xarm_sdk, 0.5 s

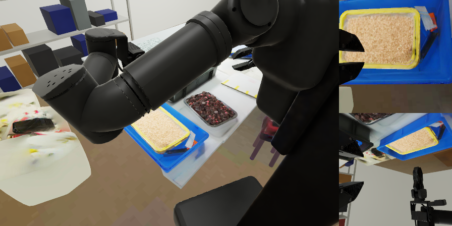R 308 -49 280, 21 94 -27, 6 26 96, 45. L 246 371 161, 2 -7 -100, -36 93 -7, 21. Camera -314 452 657, 70 -23 -67, -32 -95 0
right.set_servo_cartesian([307.8, -49.3, 280.4, 105.6, -0.1, 167.6])
right.set_gripper_position(351)
left.set_servo_cartesian([246.1, 370.8, 160.9, -176.0, -0.1, -159.0])
left.set_gripper_position(162)

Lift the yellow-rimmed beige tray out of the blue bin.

right.set_servo_cartesian([307.7, -49.5, 279.7, 105.7, -0.2, 167.5])
right.set_gripper_position(346)
left.set_servo_cartesian([243.6, 376.8, 120.1, -176.0, -0.2, -158.8])
left.set_gripper_position(157)
